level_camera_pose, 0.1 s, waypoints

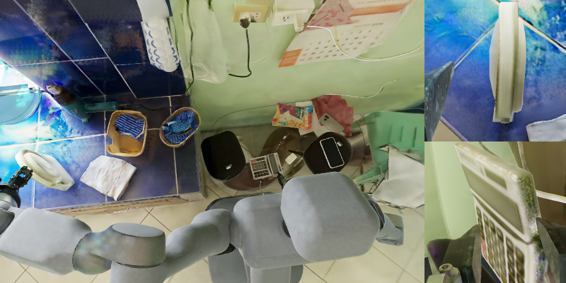R 372 1519 192, -36 45 82, 18 89 -42, 41. L -615 833 103, -48 75 46, 69 0 72, 75. Camera 1569, 0 97 25, 100 0 0
R593880298464545582518589458041 L346708276452575546569500572075

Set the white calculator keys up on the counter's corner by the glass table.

R591884305463545581519589459040 L346708276452575546569500573075
